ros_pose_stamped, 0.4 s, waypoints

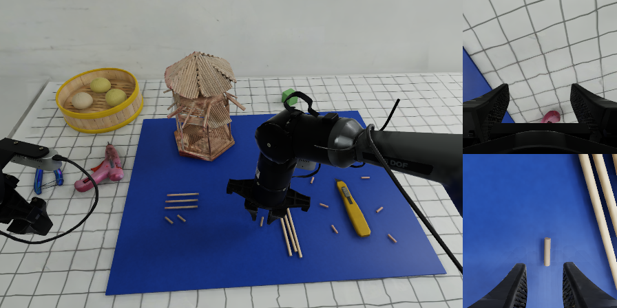R 304 -7 42, 0 6 -100, -26 -96 -6, 22. L 269 396 107, 11 -5 -99, 31 95 -2, 70. Camera 27 60 535, 66 -2 -75, -3 -100 0
right_pose: {position: {x: 0.3044, y: -0.0074, z: 0.0417}, orientation: {x: -0.991, y: 0.129, z: 0.005, w: 0.031}}
right_gripper: {position: 0.0217}
left_pose: {position: {x: 0.2687, y: 0.3965, z: 0.1067}, orientation: {x: 0.158, y: 0.986, z: -0.018, w: 0.057}}
left_gripper: {position: 0.0696}

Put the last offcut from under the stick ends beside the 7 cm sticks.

right_pose: {position: {x: 0.3092, y: -0.0090, z: 0.0155}, orientation: {x: -0.991, y: 0.131, z: 0.003, w: 0.031}}
right_gripper: {position: 0.0222}
left_pose: {position: {x: 0.2685, y: 0.3965, z: 0.1066}, orientation: {x: 0.159, y: 0.986, z: -0.018, w: 0.056}}
